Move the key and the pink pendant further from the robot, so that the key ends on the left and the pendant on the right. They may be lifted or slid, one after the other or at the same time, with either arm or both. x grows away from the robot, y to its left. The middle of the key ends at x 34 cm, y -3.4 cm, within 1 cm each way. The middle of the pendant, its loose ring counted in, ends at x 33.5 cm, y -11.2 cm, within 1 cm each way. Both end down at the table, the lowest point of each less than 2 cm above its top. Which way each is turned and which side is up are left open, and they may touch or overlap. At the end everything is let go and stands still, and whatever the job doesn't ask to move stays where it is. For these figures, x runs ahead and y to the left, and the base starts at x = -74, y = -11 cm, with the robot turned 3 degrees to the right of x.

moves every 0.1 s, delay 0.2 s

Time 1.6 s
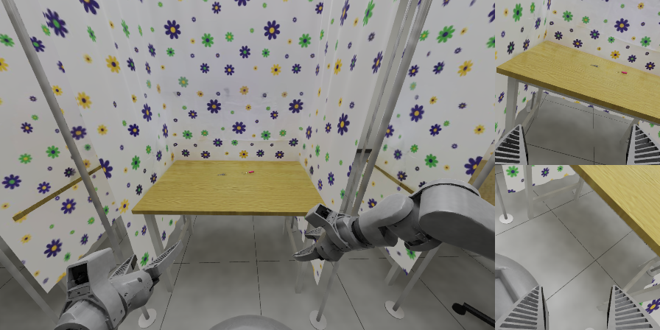C526 R538629356472584546555475580074e615571268 L435607334500538592595472512119e450563171 E500527

R473494531494482486493e481445583
R471492534494481485495e470447582
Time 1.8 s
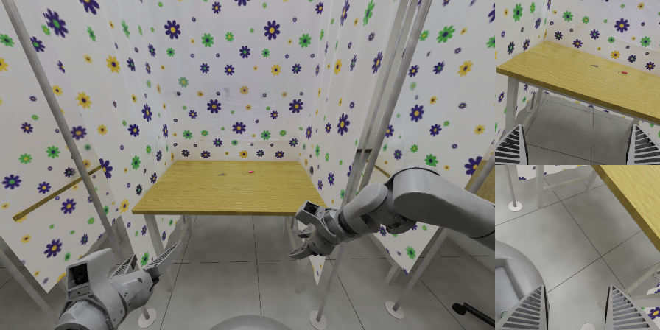C526 R534632358473588538547477586068e613565280 L435607334500538592595472512119e450563171 E500527

R468492534494480485492e462446578
R467491533494481486494e456445570
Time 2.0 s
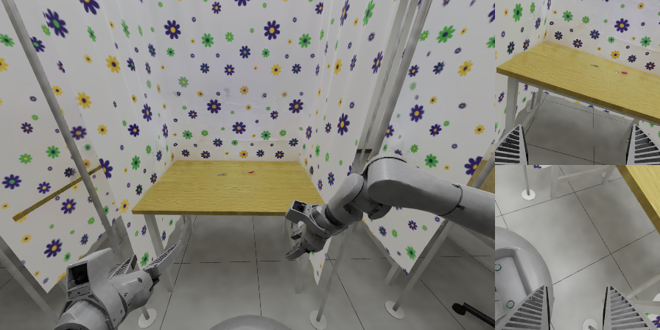C526 R530634359475592531538480590065e610559289 L435607334500538592595472512119e450563171 E500527

R467489532495482488492e453448558
R468487529496484491495
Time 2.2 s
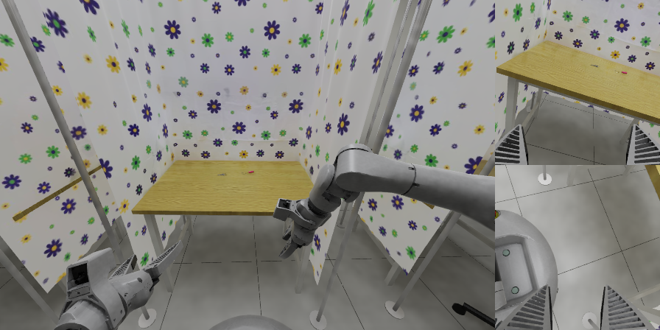C526 R525637362482596520524484596059e602551302 L435607334500538592595472512119e450563171 E500527

R478491517498490495500
R482495513498492496494
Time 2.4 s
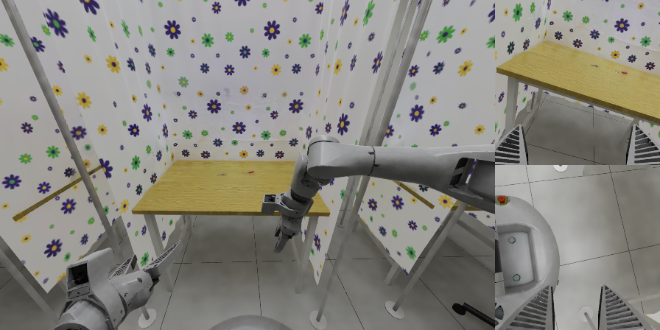C526 R520636367486598514512487599053e594543311 L435607334500538592595472512119e450563171 E500527

R485503508496491495494
R483501509497491495500
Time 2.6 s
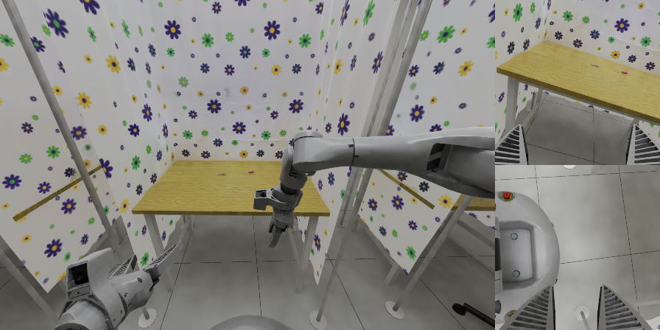C526 R517635369489599511506489599050e588539315 L435607334500538592595472512119e450563171 E500527

R487499507498494496500e477485510
R490500506498494497495e480487508
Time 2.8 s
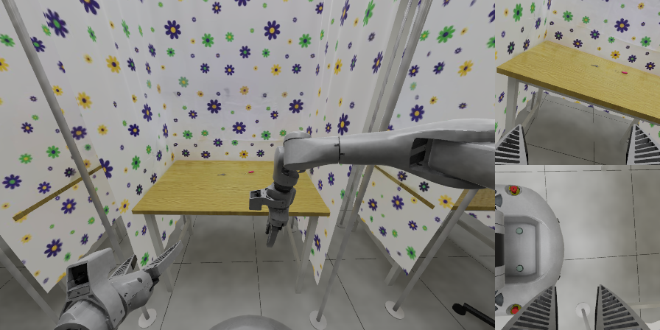C526 R514636370492599508500492600047e583536318 L435607334500538592595472512119e450563171 E500527

R491499506498494497495
R493499506498495497500
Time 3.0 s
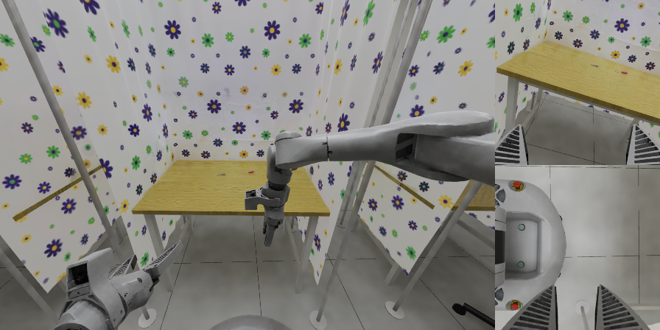C526 R512637371494600505496494600044e579534320 L435607334500538592595472512119e450563171 E500527

R494500504498495497500
R494501504498496498500
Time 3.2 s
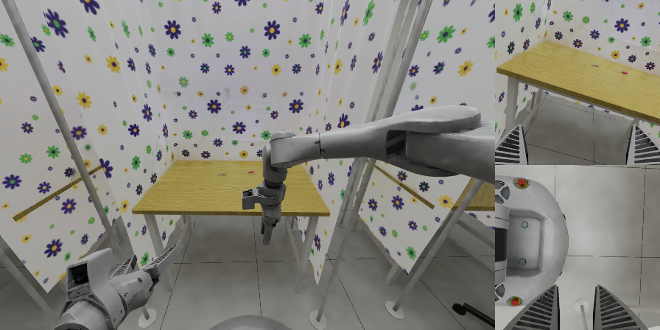C526 R511637372496600503492497600042e575533321 L435607334500538592595472512119e450563171 E500527

R494501504498496498500
R495501505498496497500
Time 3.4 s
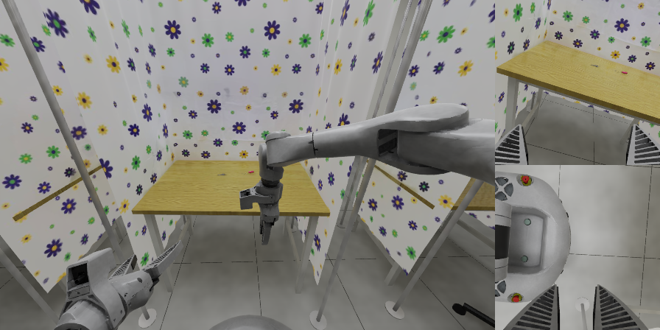C526 R510637372497600501490498599042e572532321 L435607334500538592595472512119e450563171 E500527

R496500503500497498500
R498499502
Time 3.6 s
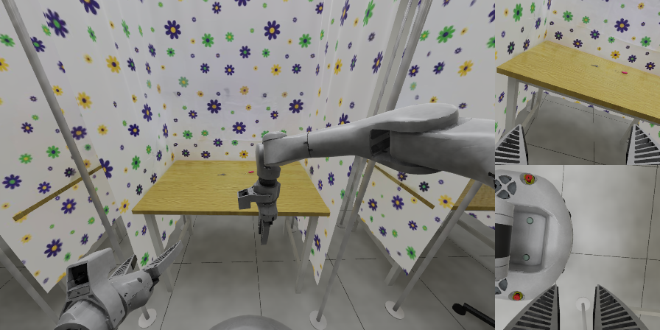C526 R509638373499600499487501599042e570532322 L435607334500538592595472512119e450563171 E500527

hold
R501499502
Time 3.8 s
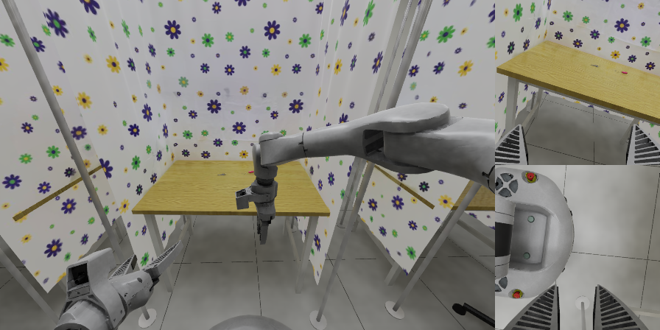C526 R508638373499600500486500599042e568532322 L435607334500538592595472512119e450563171 E500527

R501500502
R502500502
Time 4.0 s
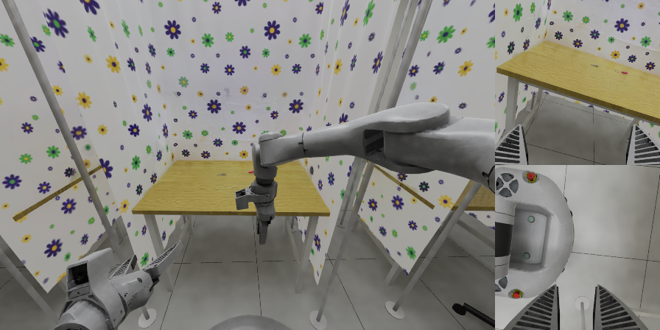C526 R509638373500600500486500599042e568532322 L435607334500538592595472512119e450563171 E500527

R502500502
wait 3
B505501500
B510503501
B514504501
B518505501
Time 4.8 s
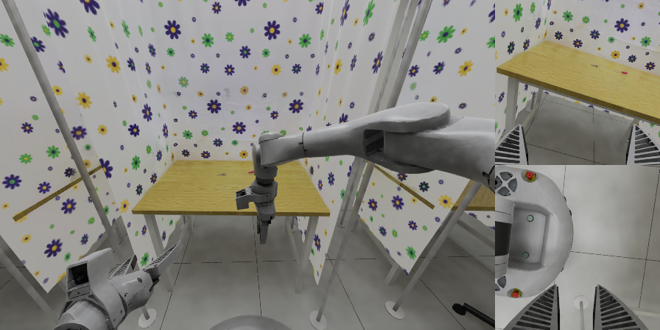C526 R509638373500600500486500599042e568532322 L435607334500538592595472512119e450563171 E500527

B520506501
B520506501
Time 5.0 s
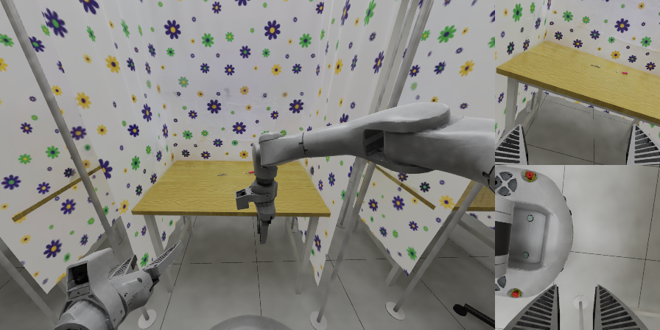C526 R509638373500600500486500599042e568532322 L435607334500538592595472512119e450563171 E500527

B521507502
B520507502
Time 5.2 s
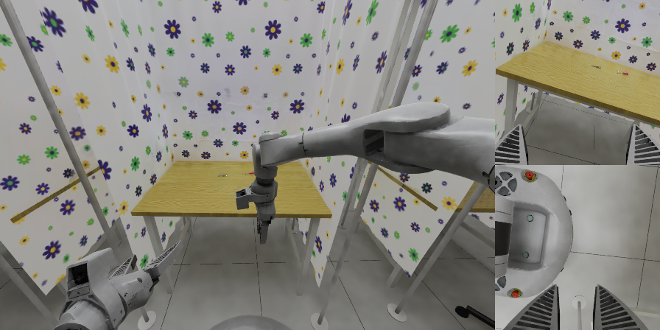C526 R509638373500600500486500599042e568532322 L435607334500538592595472512119e450563171 E500527

B521507502
B521507501
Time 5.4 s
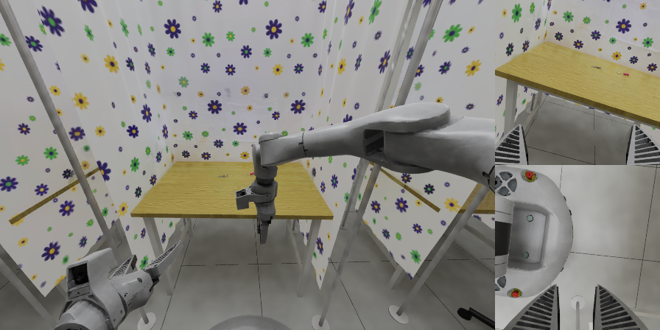C526 R509638373500600500486500599042e568532322 L435607334500538592595472512119e450563171 E500527

B521506501
B521506502
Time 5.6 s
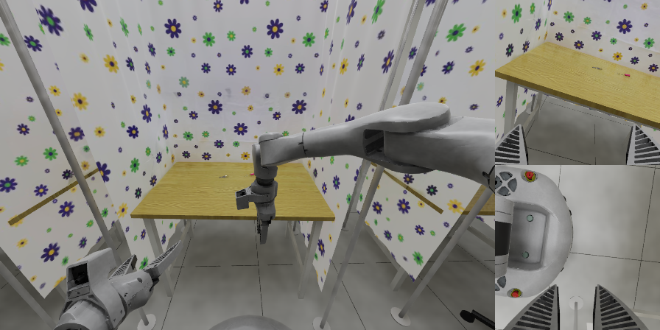C526 R509638373500600500486500599042e568532322 L435607334500538592595472512119e450563171 E500527

B520506502
B520507502
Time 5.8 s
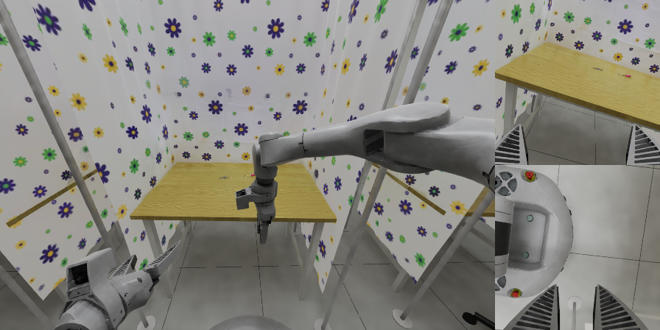C526 R509638373500600500486500599042e568532322 L435607334500538592595472512119e450563171 E500527

B520507502
B520507501
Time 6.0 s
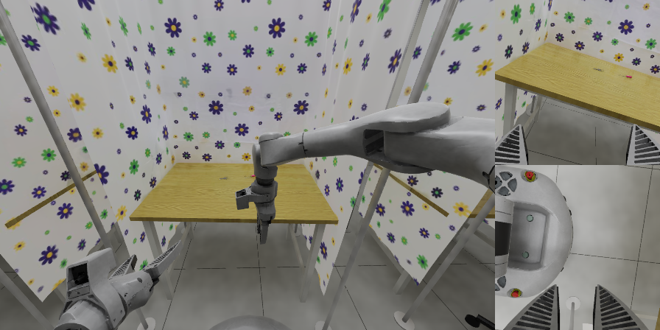C526 R509638373500600500486500599042e568532322 L435607334500538592595472512119e450563171 E500527

B521507501
B521506502
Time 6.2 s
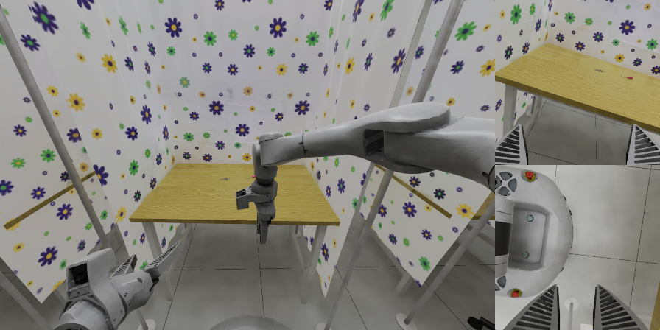C526 R509638373500600500486500599042e568532322 L435607334500538592595472512119e450563171 E500527

B521506502
B521506502
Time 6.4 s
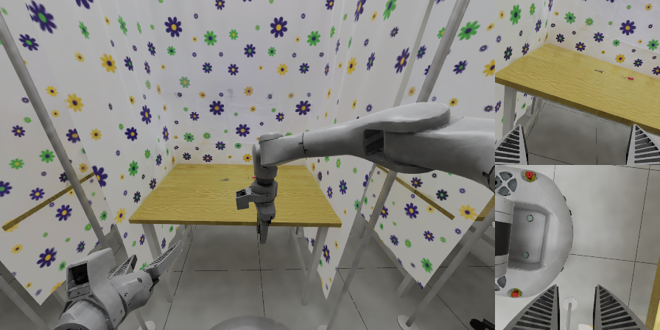C526 R509638373500600500486500599042e568532322 L435607334500538592595472512119e450563171 E500527

B521506502
B521507501
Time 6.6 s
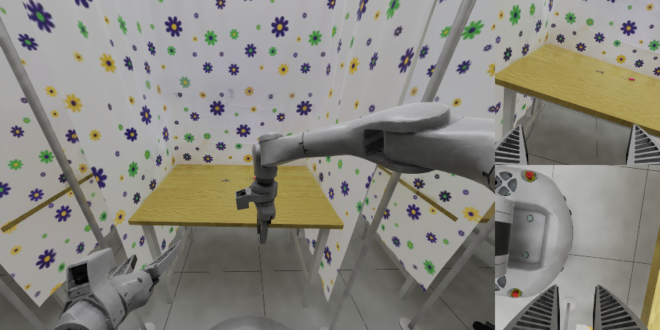C526 R509638373500600500486500599042e568532322 L435607334500538592595472512119e450563171 E500527

B521507501
B520507501
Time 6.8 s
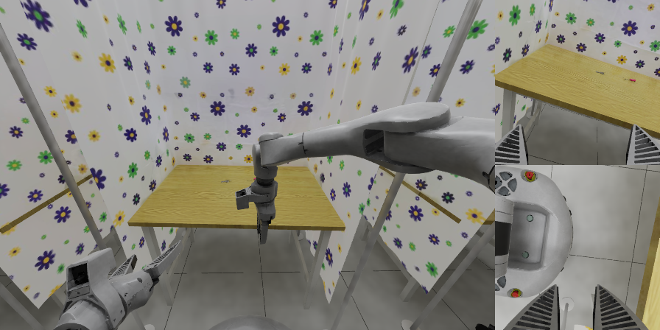C526 R509638373500600500486500599042e568532322 L435607334500538592595472512119e450563171 E500527

B520507502
B520507502
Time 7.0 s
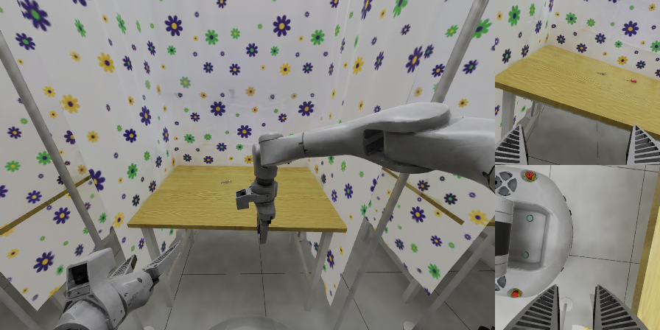C526 R509638373500600500486500599042e568532322 L435607334500538592595472512119e450563171 E500527

B520506502
B521506502
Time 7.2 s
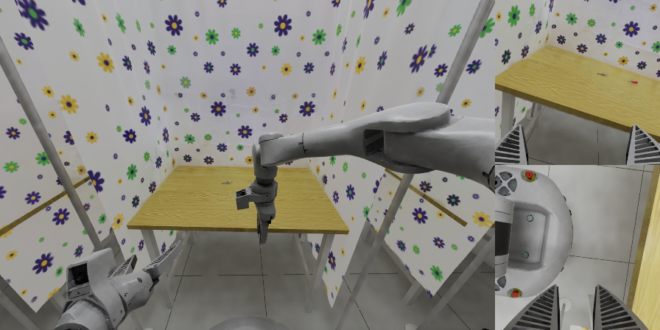C526 R509638373500600500486500599042e568532322 L435607334500538592595472512119e450563171 E500527

B521506501
B521506501
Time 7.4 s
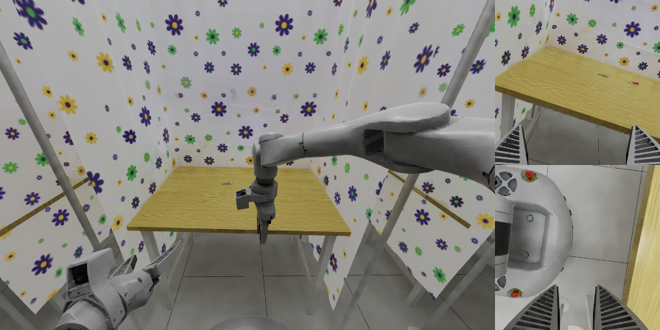C526 R509638373500600500486500599042e568532322 L435607334500538592595472512119e450563171 E500527

B521507502
B521507502
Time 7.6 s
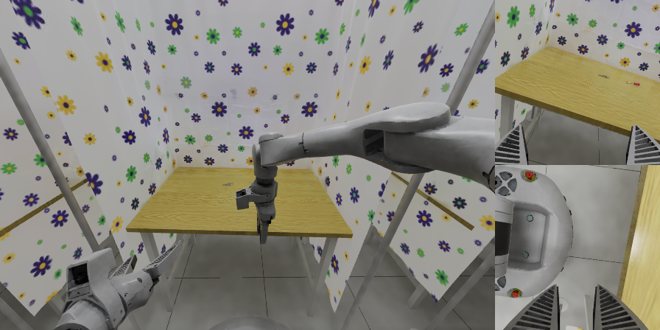C526 R509638373500600500486500599042e568532322 L435607334500538592595472512119e450563171 E500527

B521507502
B521507501
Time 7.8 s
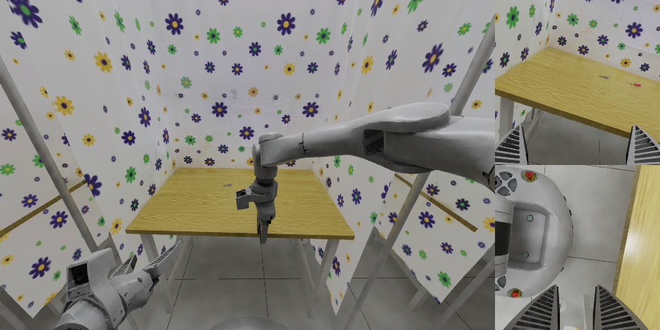C526 R509638373500600500486500599042e568532322 L435607334500538592595472512119e450563171 E500527

B520507501
B520506501
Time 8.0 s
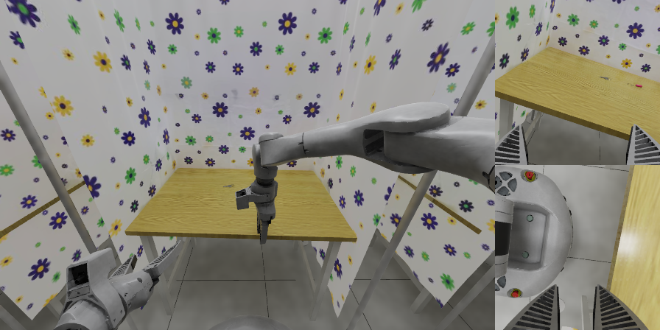C526 R509638373500600500486500599042e568532322 L435607334500538592595472512119e450563171 E500527

B520506502
B521506502
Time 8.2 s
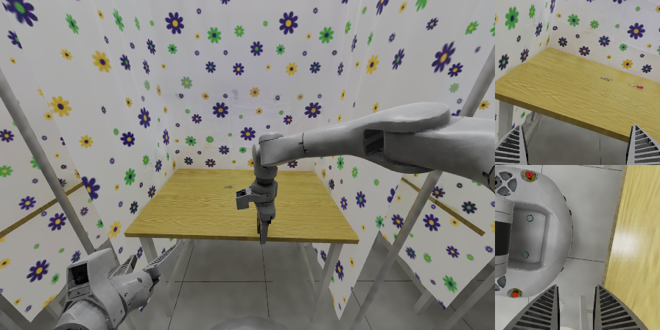C526 R509638373500600500486500599042e568532322 L435607334500538592595472512119e450563171 E500527

B521506502
B521507501
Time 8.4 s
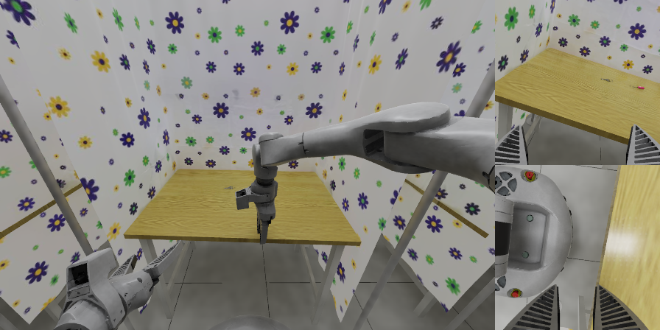C526 R509638373500600500486500599042e568532322 L435607334500538592595472512119e450563171 E500527

B521507501
B521507502
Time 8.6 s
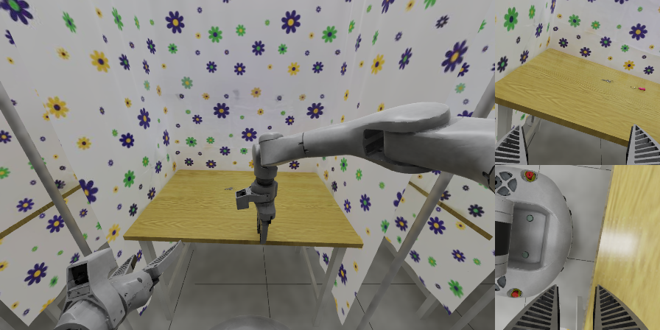C526 R509638373500600500486500599042e568532322 L435607334500538592595472512119e450563171 E500527

B521507502
B521506502
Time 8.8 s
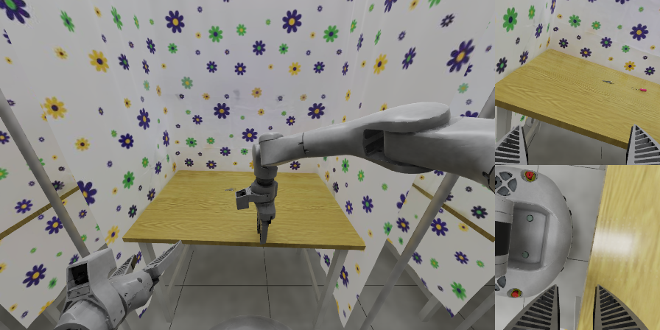C526 R509638373500600500486500599042e568532322 L435607334500538592595472512119e450563171 E500527

B520506502
B520506501
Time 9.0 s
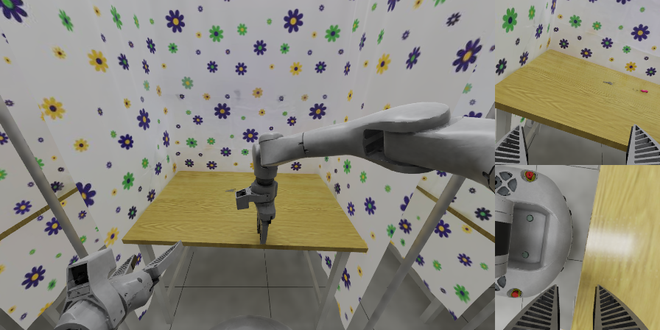C526 R509638373500600500486500599042e568532322 L435607334500538592595472512119e450563171 E500527

B520507501
B520507501
